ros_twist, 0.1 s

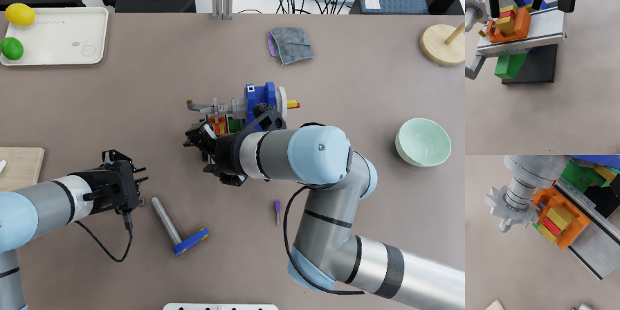R 424 47 185, 25 60 -76, -59 -53 -61, 68. L 400 181 125, 45 -36 -82, -89 -20 -40, 18. Camera 211 -16 774, 34 -2 -94, 0 -100 1

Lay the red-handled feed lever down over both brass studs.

right_twist: {linear: {x: -0.006, y: 0.006, z: -0.021}, angular: {x: 0.11, y: 0.07, z: -0.08}}
right_gripper: {position: 0.068}
left_twist: {linear: {x: 0.000, y: 0.000, z: 0.000}, angular: {x: 0.00, y: 0.00, z: 0.00}}
left_gripper: {position: 0.019}
